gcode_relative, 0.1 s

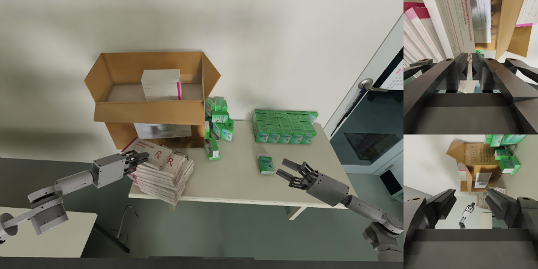R 499 -303 310, 57 82 -1, 0 -1 -100, 55. L 563 239 276, 69 -54 -48, 38 -29 88, 6. Base. Camera 105 -1 932, 67 0 -75, 1 -100 0

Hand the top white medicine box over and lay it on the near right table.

T1 G91 G1 X0.0 Y0.0 Z0.0 A0.0 B0.0 C0.0 S54.7
T2 G91 G1 X2.8 Y20.1 Z-2.1 A-1.6 B-2.6 C-3.0 S12.7
M100 (base) 0.0 0.0 0.1
